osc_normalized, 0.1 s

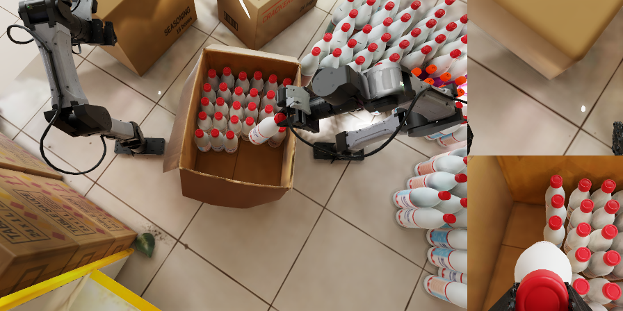R -12 -108 362, -1 70 -71, 100 0 -2, 28. L 271 453 304, 45 2 -89, 2 -100 -1, 94. Camera -264 9 979, 24 1 -97, 3 -100 0

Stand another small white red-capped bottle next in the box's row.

[0.015, 0.093, -0.211, -0.120, -0.023, 0.000, 0.71, 0.000, 0.000, 0.000, 0.000, 0.000, 0.000, -1.00]
